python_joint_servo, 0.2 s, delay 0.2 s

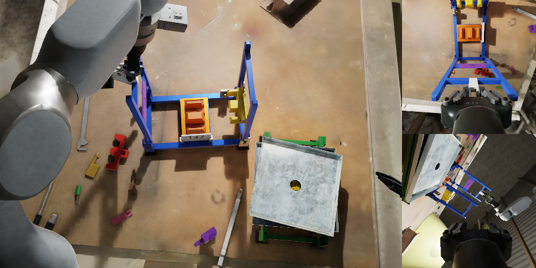R joints -6 1 -74 83 -68 9 80, 385 -351 263, 44 89 5, -53 22 82, 27. L joints -67 -77 128 -68 -57 28 79, 555 253 360, -4 22 -97, -99 -14 1, 23. Camera 156 56 1149, 32 3 -95, 8 -100 0
right.servo_j([-0.102, 0.017, -1.300, 1.447, -1.195, 0.159, 1.388])
right.gripper.move(0.027)
left.servo_j([-1.172, -1.338, 2.239, -1.187, -0.997, 0.497, 1.381])
left.gripper.move(0.023)

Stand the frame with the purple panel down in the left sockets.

left.servo_j([-1.164, -1.364, 2.255, -1.165, -0.990, 0.505, 1.386])
left.gripper.move(0.000)
